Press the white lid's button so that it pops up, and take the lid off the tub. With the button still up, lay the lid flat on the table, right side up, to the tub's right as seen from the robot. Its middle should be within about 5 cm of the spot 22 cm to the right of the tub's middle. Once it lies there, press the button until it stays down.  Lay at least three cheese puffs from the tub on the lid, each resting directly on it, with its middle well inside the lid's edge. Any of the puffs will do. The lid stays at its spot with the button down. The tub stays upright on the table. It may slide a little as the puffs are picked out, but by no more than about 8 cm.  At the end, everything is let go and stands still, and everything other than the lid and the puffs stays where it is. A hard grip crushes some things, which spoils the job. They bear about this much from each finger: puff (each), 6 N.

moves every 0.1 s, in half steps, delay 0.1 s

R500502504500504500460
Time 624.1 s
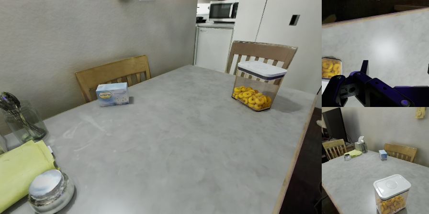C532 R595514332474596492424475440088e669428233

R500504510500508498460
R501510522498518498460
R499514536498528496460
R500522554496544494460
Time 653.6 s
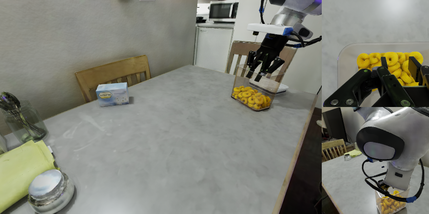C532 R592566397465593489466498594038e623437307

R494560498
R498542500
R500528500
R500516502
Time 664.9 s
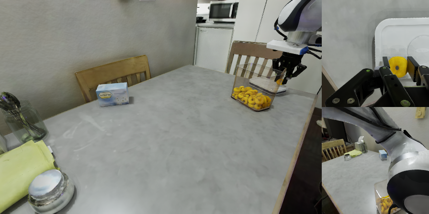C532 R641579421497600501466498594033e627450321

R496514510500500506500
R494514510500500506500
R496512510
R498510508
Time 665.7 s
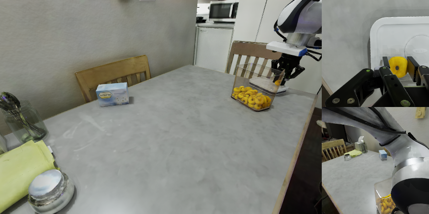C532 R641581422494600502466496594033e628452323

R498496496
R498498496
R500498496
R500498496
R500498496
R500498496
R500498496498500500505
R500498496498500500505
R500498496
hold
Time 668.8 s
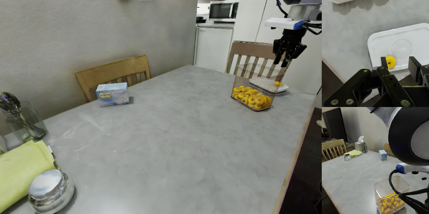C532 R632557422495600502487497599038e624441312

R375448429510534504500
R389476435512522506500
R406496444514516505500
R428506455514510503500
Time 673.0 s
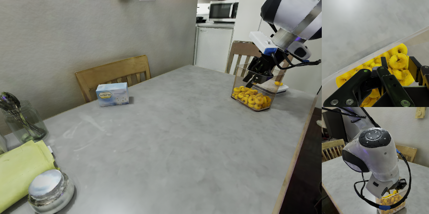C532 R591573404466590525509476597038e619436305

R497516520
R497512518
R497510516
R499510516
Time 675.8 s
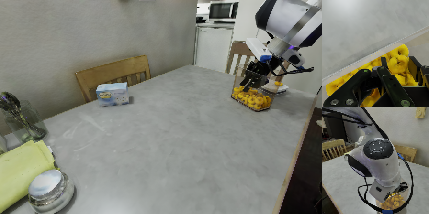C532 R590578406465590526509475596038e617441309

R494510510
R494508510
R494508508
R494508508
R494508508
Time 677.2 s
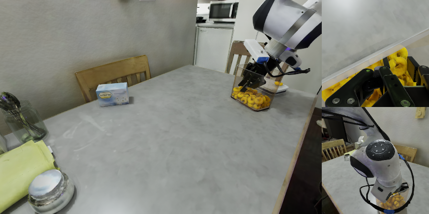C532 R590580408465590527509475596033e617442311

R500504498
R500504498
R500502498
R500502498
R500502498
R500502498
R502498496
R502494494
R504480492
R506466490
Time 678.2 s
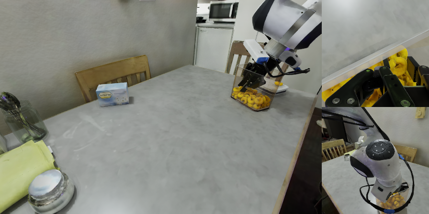C532 R589580408466590527508474596033e617442311

R509446488
R511426486
R511416482
R509414476498502506500
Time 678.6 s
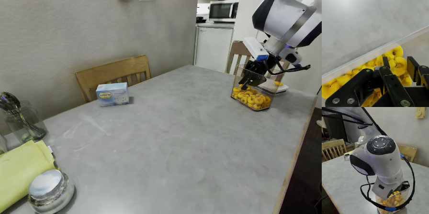C532 R590577409468591528508473596033e616441309

R507428472496502506500
R507442470496500506500
R505458470494500506500
R505468472494500506500
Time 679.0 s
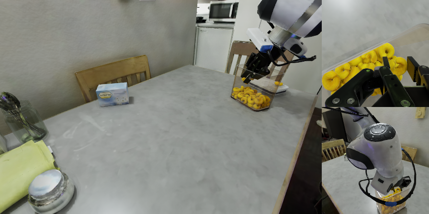C532 R591570409468590529508473596033e618437305

R503474476496500506500
R503474478496500504500
R501474478496500504500
R501472480496500504500
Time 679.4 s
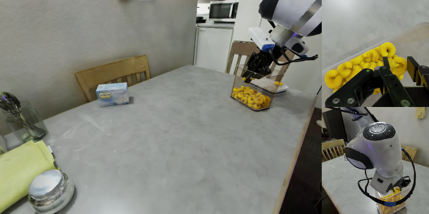C532 R591569408467590528508473596033e618436304

R501474482
R501480486
R502488490
R500498496
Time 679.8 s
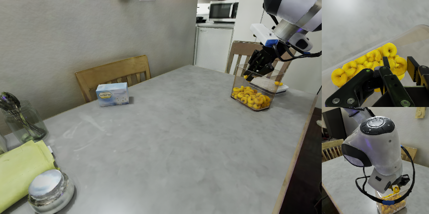C532 R592566406466590527509475596033e620434302

R500504500
R498508504
R500506506
R500506506
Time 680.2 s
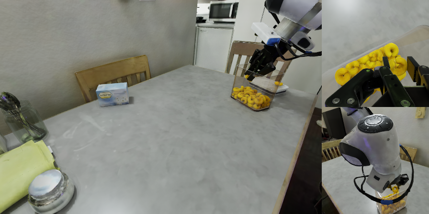C532 R592565405465590526509475596033e620433301

R500506506
R500506506
R500506506
R500504506
R500502508
R500500508
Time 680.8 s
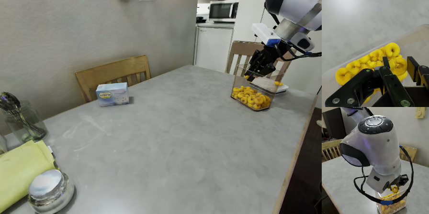C532 R592566405466590526509476597033e620434301

R498500508
R498500506
R500500504
hold
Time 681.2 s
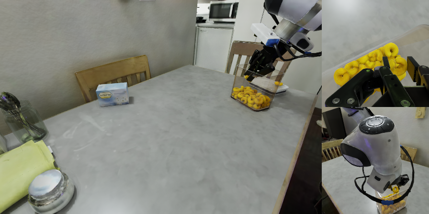C532 R592566406466590526509475597033e620434302

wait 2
R500494500
R502488500
R502470500
R504454496
R502426492
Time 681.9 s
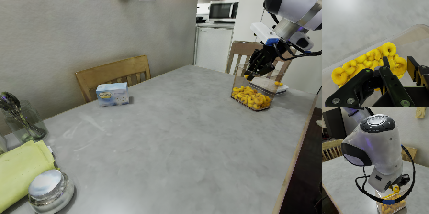C532 R592565407467590527508475596033e620434301

R501404486
R509380480496498502500
R521366475494494500500
R565384485487478487500
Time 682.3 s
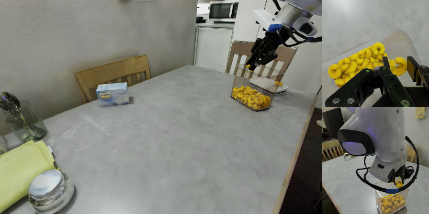C532 R593553410468591528508473596033e622430297

R606410498481464473500
R639462516476456461500
R654506534474452455500
R636562540478456459500
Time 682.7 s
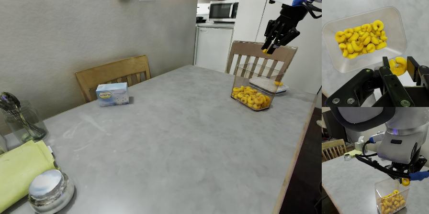C532 R609540410479596516488481597033e627427293

R616606545481460465500
R582638537485470477500
R557652528487480487500
R539640522494488494500
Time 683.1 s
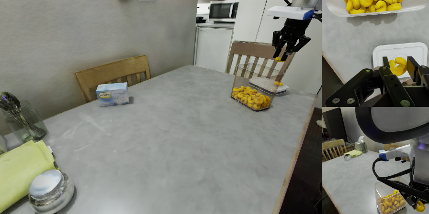C532 R626553415494600506470492595033e625434304

R525624521498492500500
R513598517498494504500
R505578514500494506500
R498558512500496508500
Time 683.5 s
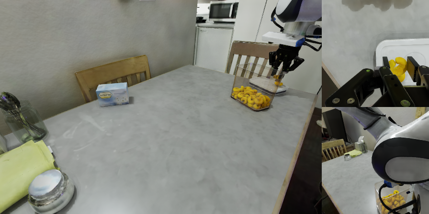C532 R632572417498600503467496594033e622444314

R494544510500496508500
R492532506500496508500
R492524506500496508500
R492514504500496508500
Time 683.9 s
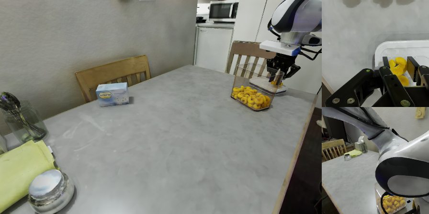C532 R632579417499600503467497594033e621448318

R492508504500496508500
R492504504502496510500
R492502502502496510500
R494502500500498508500
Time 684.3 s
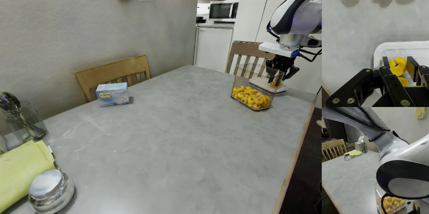C532 R632580418498600503467496594033e621449319

R494502498500498508500
R494502500500498506500
R496500500
hold
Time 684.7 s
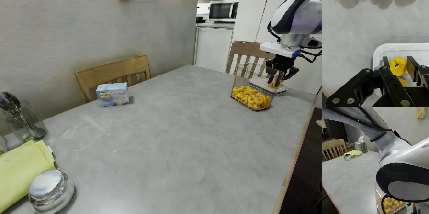C532 R632580418496600503466495594033e622449319

hold
hold
hold
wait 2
R500498498500500500505
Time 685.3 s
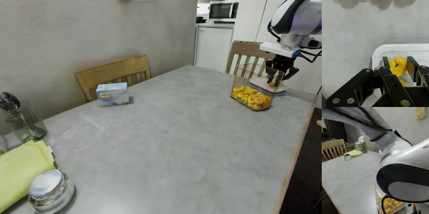C532 R631581418495600503466495594033e622449319

R500498498500500500505
hold
hold
hold
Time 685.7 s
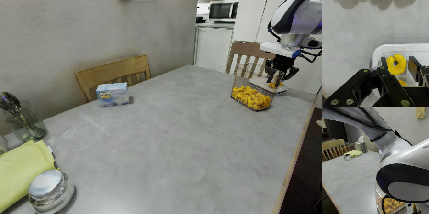C532 R631581418495600503466495594038e622449319

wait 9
R500494496
R500488496
R500468496
R500450496
R494426490498486498500
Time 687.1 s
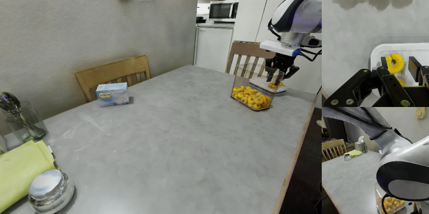C532 R631578419494600505466494594038e623447318

R487406483496474496500
R465388473496452492500
R446376464498436490500
R422384455504432488500
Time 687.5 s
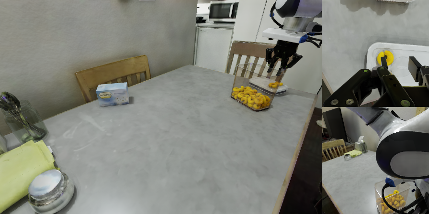C532 R627565419494600504452493587038e623442313

R408396446508434490500
R404430442512448492500
R406456442514460495500
R424482453516474495500
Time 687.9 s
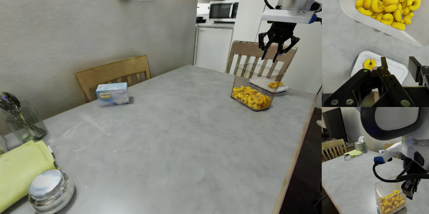C532 R612550414495600508427491568038e623433302

R438498463516484497500
R461504474512492498500
R477504483510496498500
R492502492508500498500
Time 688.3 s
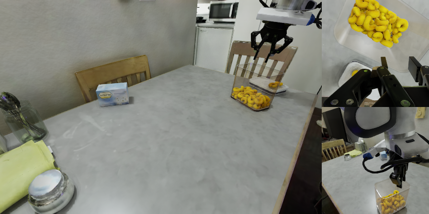C532 R601549408494599514421487560038e622430296

R500498498506502496500
R504498500
R502496502
hold
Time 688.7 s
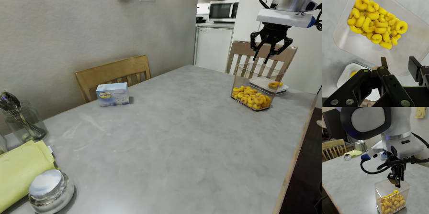C532 R600549407494599516421485559038e622429295

hold
hold
hold
hold
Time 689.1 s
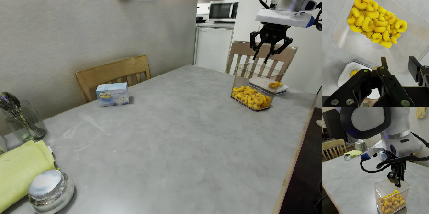C532 R600549408495598517421486560038e622429294

hold
hold
hold
R502502500502500498488
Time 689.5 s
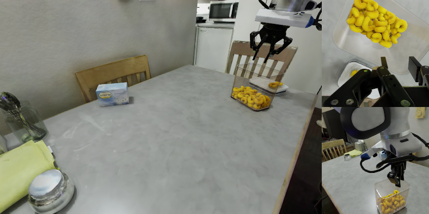C532 R600549408495598517421486560038e622429294

R500502500504500498488
R494504500508500494490
R490506500514500489500
R486512503521502483500
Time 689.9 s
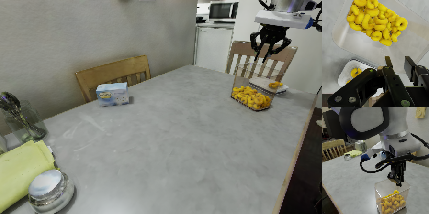C532 R600549408498598520421486560026e622429294

R482518501527504479500
R484538503529504477500
R486558505531504477500
R498582510521502485500
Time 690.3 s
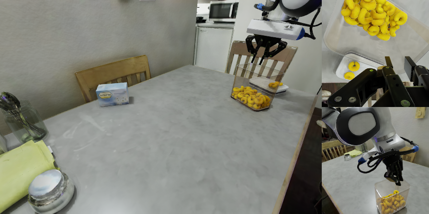C532 R598551408509594533420487559026e618429293

R509600514512502492500
R517600521506502494500
R523592527504500496500
R519578525
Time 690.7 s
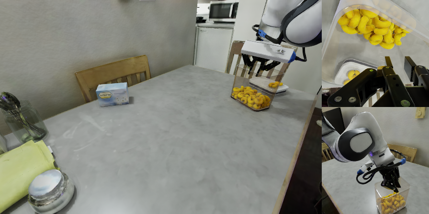C532 R598564407513591539420486559026e611433296

R515564525
R511548524
R505536524
R501524524
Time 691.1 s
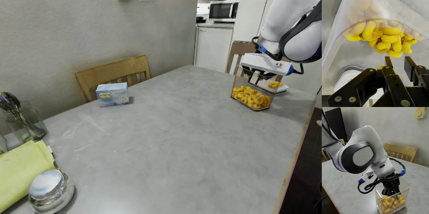C532 R600572407513591540420486558026e607438300

R499516524
R499512522
R499512522
R499512518
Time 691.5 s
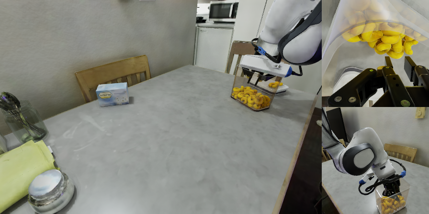C532 R600573408513590541420486558026e606439301

R498510512
R500506506
hold
hold
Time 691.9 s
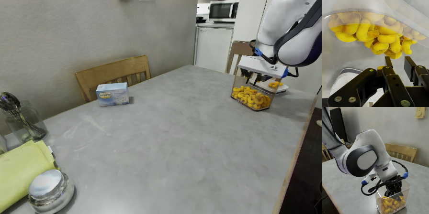C532 R600575411514590541420486559026e606441303

R502496498
R502496496
R502496496
R500496496
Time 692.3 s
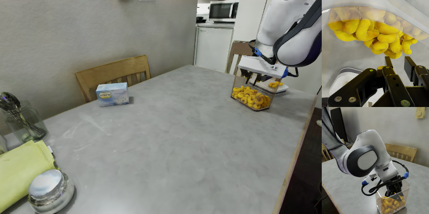C532 R600575411514590541420486558026e606441303

R500496496
R500496496
R500496496
R500496496
R500500496498502500494
R502504496498502500494
R502510498
R502516498
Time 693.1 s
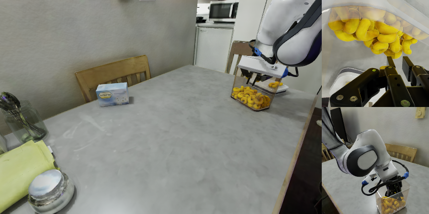C532 R600575411514590540420486558020e606441303

R502520500
R502524502
R502526502
R500528504
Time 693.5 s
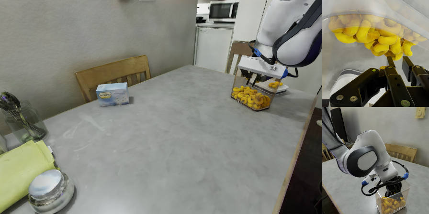C532 R600576410514591540420486559020e606441304

R500526506
R498524510
R498520512
R498516512
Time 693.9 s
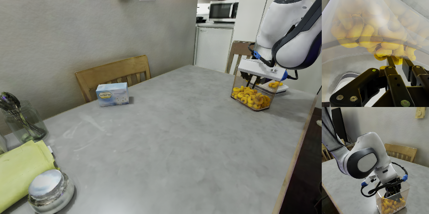C532 R600578409514591539420487559020e605442304

R498514512
R498512512
R498512512
R498510508
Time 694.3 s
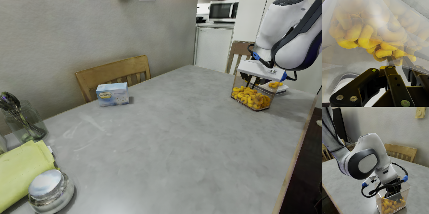C532 R600579410514591539420487559020e605443305

R498506506
hold
hold
hold
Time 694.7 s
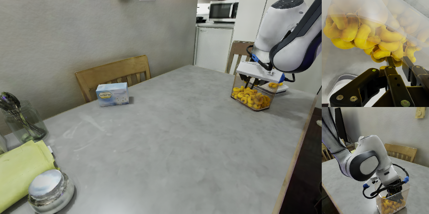C532 R600580411514591540420487559020e604444306

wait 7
R500498496500500500495
R500498496500500500495
hold
hold
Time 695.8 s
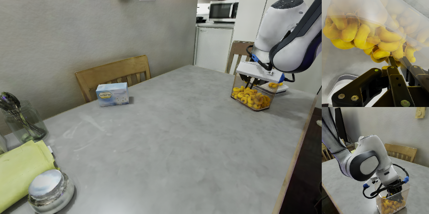C532 R600580411514591540420487559015e604444306

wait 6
R500494498
R500490498
R500476500
R500464500
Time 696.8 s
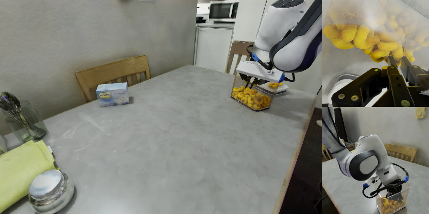C532 R600579411514591540420486559015e604444306

R500448496
R504436492
R506436488
R505440486498498494500
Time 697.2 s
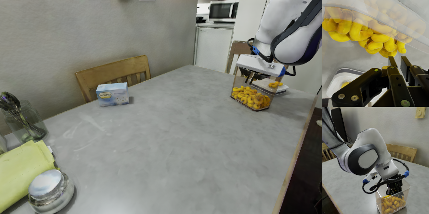C532 R598573412512590541421484559015e606440303

R509456486496498494500
R509468488496498494500
R512484492496498494500
R512492496498496494500
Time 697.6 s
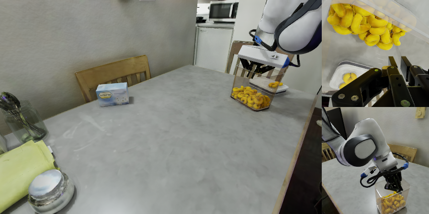C532 R597566410512591541421484559015e609436299

R514496497498496494500
R512498500498496494500
R512498500498496494500
R510496502498496494500
